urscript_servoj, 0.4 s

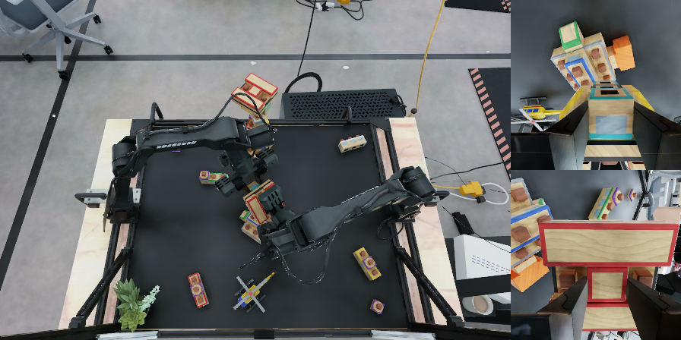R joints 21 111 92 -52 51 -25, -24 -18 171, 65 46 -60, 47 38 80, 31. L joints 13 114 107 -70 23 -116, 27 22 169, -34 -29 -89, 60 -80 3, 31. Camera -295 17 1010, 41 0 -91, 0 -100 0
servoj([0.3741, 1.9451, 1.6037, -0.9151, 0.8824, -0.4371]) # right
rq_move(157) # right
servoj([0.2295, 1.9982, 1.8746, -1.2164, 0.4029, -2.0314]) # left
rq_move(155) # left

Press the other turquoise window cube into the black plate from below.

servoj([0.3713, 1.9478, 1.6060, -0.9168, 0.8819, -0.4371]) # right
rq_move(255) # right
servoj([0.2105, 2.0025, 1.8997, -1.2196, 0.4052, -2.0495]) # left
rq_move(255) # left
